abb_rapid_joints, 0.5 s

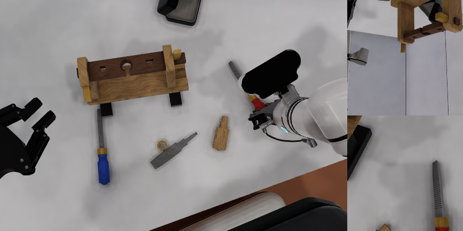R joints 45 85 -170 -107 27 62 94, 257 -185 16, 26 2 -97, 10 -99 1, 19. L joints 2 -78 96 88 36 65 -266, 330 150 349, 40 -91 -11, 91 41 -1, 18. Camera 163 46 923, 17 -7 -98, -41 -91 0
T_ROB_R: MoveAbsJ [44.7,85.4,-169.6,-107.2,26.6,61.8,93.7], vmax, fine, tool0;
T_ROB_R: g_MoveTo 18.9;
T_ROB_L: MoveAbsJ [1.7,-78.3,95.5,88.5,36.2,64.9,-265.8], vmax, fine, tool0;
T_ROB_L: g_MoveTo 18.1;

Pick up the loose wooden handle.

T_ROB_R: MoveAbsJ [42.9,85.5,-167.7,-107.9,26.4,63.2,91.7], vmax, fine, tool0;
T_ROB_R: g_MoveTo 33.9;
T_ROB_L: g_MoveTo 18.5;
